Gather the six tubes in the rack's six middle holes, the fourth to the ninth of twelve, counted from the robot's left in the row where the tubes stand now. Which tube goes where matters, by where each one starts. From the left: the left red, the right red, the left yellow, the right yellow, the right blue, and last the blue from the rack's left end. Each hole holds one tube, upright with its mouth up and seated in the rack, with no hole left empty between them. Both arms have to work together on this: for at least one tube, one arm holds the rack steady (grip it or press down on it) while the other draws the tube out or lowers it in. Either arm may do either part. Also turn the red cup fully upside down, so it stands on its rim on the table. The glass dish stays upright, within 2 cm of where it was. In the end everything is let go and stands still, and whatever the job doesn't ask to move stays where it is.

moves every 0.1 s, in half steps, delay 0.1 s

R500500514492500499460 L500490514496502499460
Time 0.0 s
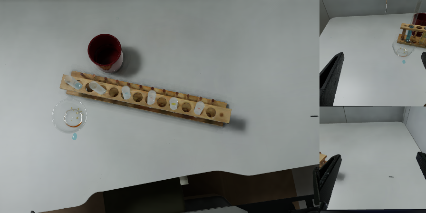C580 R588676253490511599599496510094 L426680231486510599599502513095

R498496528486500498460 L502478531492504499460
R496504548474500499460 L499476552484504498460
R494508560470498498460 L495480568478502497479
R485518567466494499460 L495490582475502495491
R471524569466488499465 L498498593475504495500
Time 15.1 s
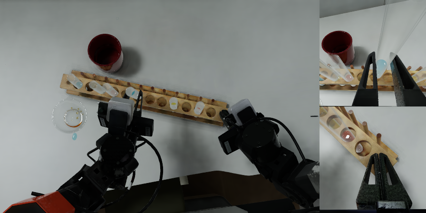C580 R536709284460565564585501552000 L489684291521530593598494480017

R505510493 L564514456510506499490
R505510493 L554518471506506501490
R505510493 L532518500504502503490
R507512495 L517516521501498504490
R507510495 L507512521
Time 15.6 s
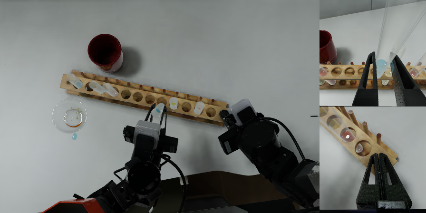C580 R536709284460565564585501552000 L500685284523522595597494477017

R505510493 L500506512
R505510493 L499504504
R505510493
R507510495
R507512495
R505510495
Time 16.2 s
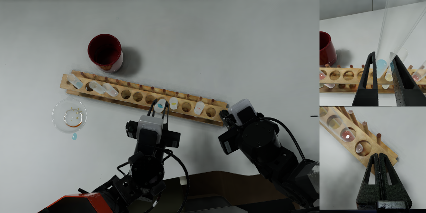C580 R536709284460565564585501552000 L501686287522522595598494479017

R505510493
R505510493 L500508502
R505510495 L499518504
R505510495 L497526504
R507510495 L497532504
R505512495 L499538506
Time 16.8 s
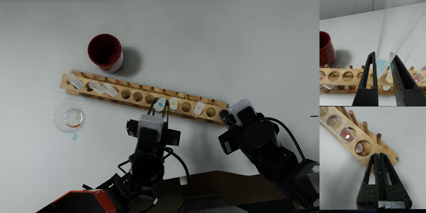C580 R536709284460565564585501552000 L501688288522521595598494479017

R505510493 L501540508496502503490
R505510493 L501546510491502505490
R505510495 L500550512487500504490
R507510495 L500550514483500504490
R507510495 L502548516483500504490
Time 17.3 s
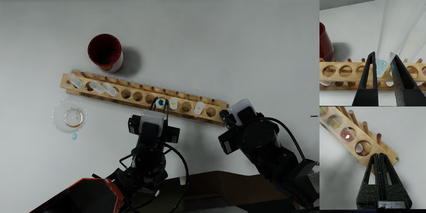C580 R536709284460565564585501552000 L501698290522528594598496478017

R505510493 L502540514485500504490
R505510493 L502536512486500502490
R505510493 L501530506488500500490
R505510495 L499524504492500501490
R505510495 L500514502
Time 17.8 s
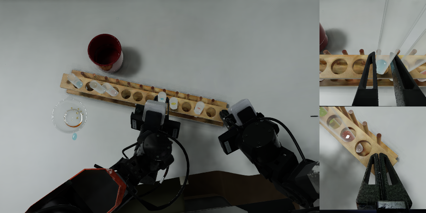C580 R536709284460565564585501552000 L502706293521539590598496478017

R507512495 L502508502
R507510495 L502502500
R505510493
R505510493
R505510493
R505510495
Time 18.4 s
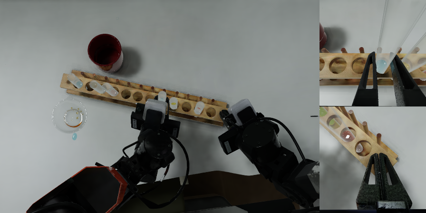C580 R536709284460565564585501552000 L502708293521540589598496479017

R505510495
R507488495 L500500500498500500514
R507466495498500498500 L500500500500500500510
R525442507 L497496490500506500507
R534420529507504507500 L495492477500514500500
